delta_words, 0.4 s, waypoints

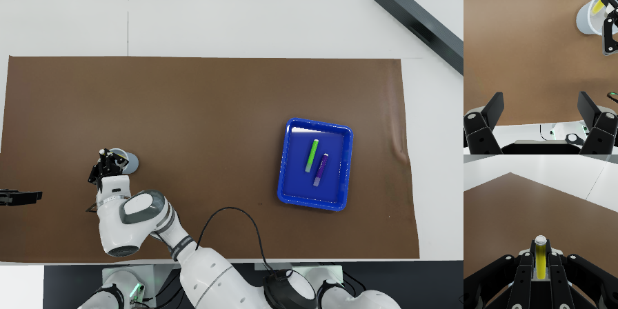R -400 737 77, -45 49 75, 84 -7 54, 16. L -537 610 -45, 0 100 0, 100 0 -8, 86. Camera 870, 2 99 10, 100 -3 0

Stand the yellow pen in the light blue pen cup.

R left 5 up 8 near 1 tipaway 1 ccw 1 tipleft 1 close 16 L right 0 tipaway 0 open 1
